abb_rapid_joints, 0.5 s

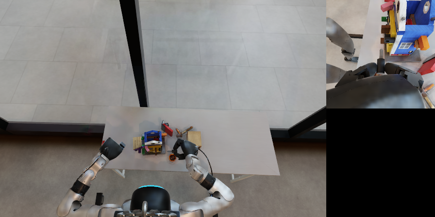R joints -28 -59 38 -31 22 56 -11, 288 -108 119, -1 66 -75, 100 5 3, 14, tips -19 78 127, -19 98 122, -51 43 53. L joints -7 70 -10 -25 44 -8 -12, 281 190 172, 26 11 -96, 58 -81 6, 0, tips 18 80 121, 12 81 120, 47 33 51. Camera 31 -30 1110, 45 -1 -89, 0 -100 2
T_ROB_R: MoveAbsJ [-28.5,-59.1,38.4,-30.9,21.8,56.3,-11.3], vmax, fine, tool0;
T_ROB_R: g_MoveTo 14.2;
T_ROB_R: Set_thumb [-19.5,78.3,126.7];
T_ROB_R: Set_index [-19.3,97.5,121.5];
T_ROB_R: Set_middle [-50.7,42.7,53.3];
T_ROB_L: MoveAbsJ [-7.5,69.6,-10.2,-24.6,44.5,-8.4,-11.8], vmax, fine, tool0;
T_ROB_L: g_MoveTo 0.0;
T_ROB_L: Set_thumb [18.0,80.2,120.5];
T_ROB_L: Set_index [11.7,80.6,119.7];
T_ROB_L: Set_middle [47.2,33.2,50.8];

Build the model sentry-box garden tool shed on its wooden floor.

T_ROB_R: MoveAbsJ [-34.8,-55.0,43.3,-24.4,19.4,56.5,-8.5], vmax, fine, tool0;
T_ROB_R: g_MoveTo 0.0;
T_ROB_R: Set_index [-19.4,97.7,121.6];
T_ROB_L: Set_thumb [18.1,80.5,120.3];
T_ROB_L: Set_index [11.8,80.8,119.8];
